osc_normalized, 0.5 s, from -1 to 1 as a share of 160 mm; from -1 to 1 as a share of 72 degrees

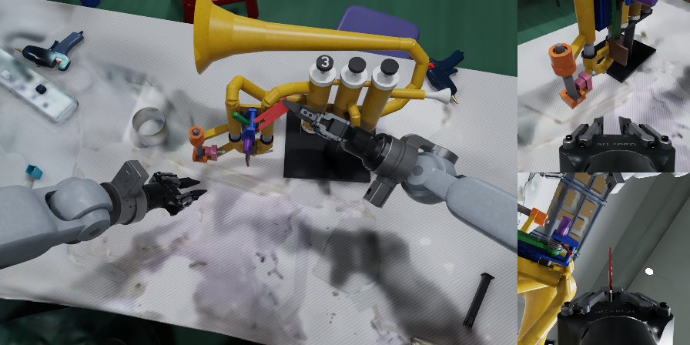R 528 102 389, 15 94 30, -48 -20 86, 4. L 434 261 157, 54 -45 -71, -64 -77 0, 24. Camera 95 58 1046, 41 9 -91, 21 -98 0

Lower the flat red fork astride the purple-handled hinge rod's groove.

[-0.027, 0.232, 0.123, -0.139, -0.222, 0.098, 1.00, 0.000, 0.000, 0.000, 0.000, 0.000, 0.000, 0.52]
